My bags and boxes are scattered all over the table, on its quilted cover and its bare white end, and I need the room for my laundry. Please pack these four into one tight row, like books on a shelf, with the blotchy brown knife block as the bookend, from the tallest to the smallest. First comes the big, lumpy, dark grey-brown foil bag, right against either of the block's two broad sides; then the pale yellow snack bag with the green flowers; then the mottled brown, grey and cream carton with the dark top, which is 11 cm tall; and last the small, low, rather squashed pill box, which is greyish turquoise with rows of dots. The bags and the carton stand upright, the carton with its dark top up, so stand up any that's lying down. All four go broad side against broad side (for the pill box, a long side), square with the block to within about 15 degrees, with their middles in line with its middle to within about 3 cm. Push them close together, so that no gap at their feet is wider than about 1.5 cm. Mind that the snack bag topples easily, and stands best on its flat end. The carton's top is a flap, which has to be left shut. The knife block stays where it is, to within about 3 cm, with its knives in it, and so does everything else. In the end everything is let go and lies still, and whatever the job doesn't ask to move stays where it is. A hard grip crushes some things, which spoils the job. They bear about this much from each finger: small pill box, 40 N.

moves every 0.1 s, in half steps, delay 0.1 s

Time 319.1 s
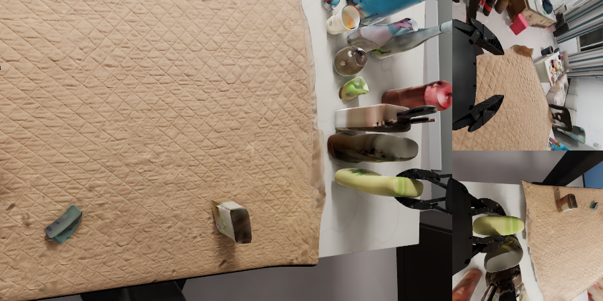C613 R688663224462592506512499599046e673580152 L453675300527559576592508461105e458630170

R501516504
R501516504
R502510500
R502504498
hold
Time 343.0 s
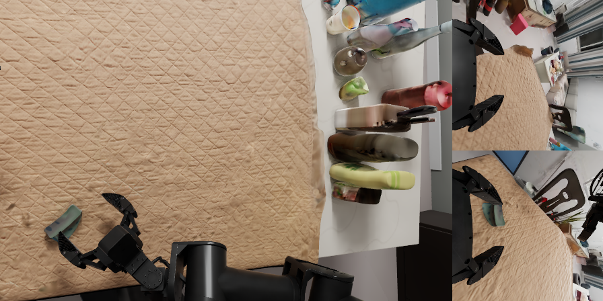C613 R494700216445568548575515565106e612636170 L453675300527559576592508461105e458630170

R484498483510496498500
R486498488513498496500
R482496483512496498500e489502508
R486498486510496498500e492502511
R489498492509496497500
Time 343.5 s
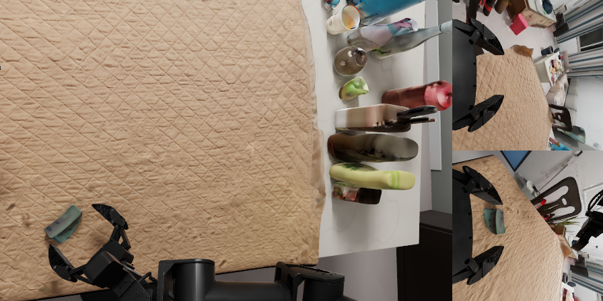C613 R490699212445564553573506568106e608636169 L453675300527559576592508461105e458630170

R489496494509498497500
R489496494510498498500
R489496492508498499500
R495498495
hold
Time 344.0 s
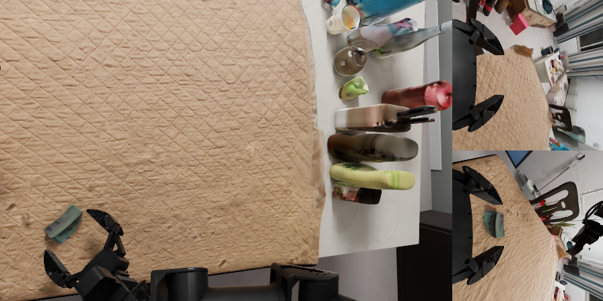C613 R488698210445562556571500570106e606637170 L453675300527559576592508461105e458630170

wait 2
R495516503
R493532505
R493540505
R493538507
R491538509
